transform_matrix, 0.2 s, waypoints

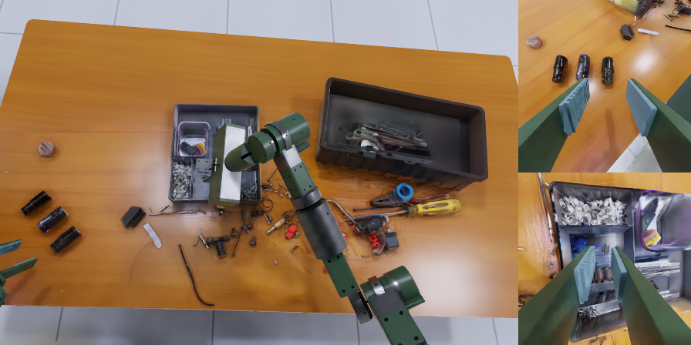R 589 -54 67, 22 30 -93, 97 -14 19, 19. L 429 318 94, 43 -51 -75, -76 -65 0, 43. Camera 242 -58 918, 37 -12 -92, -9 -99 9
right matrix: 0.073 0.972 0.222 0.589 0.943 -0.140 0.303 -0.054 0.326 0.187 -0.927 0.067; gripper: 0.019
left matrix: 0.486 -0.761 0.431 0.429 -0.568 -0.649 -0.506 0.318 0.665 0.001 -0.747 0.094; gripper: 0.043

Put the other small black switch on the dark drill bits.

right matrix: 0.261 0.932 0.253 0.585 0.908 -0.326 0.265 -0.080 0.329 0.161 -0.931 0.078; gripper: 0.026
left matrix: 0.485 -0.761 0.430 0.429 -0.569 -0.648 -0.507 0.318 0.664 0.001 -0.747 0.094
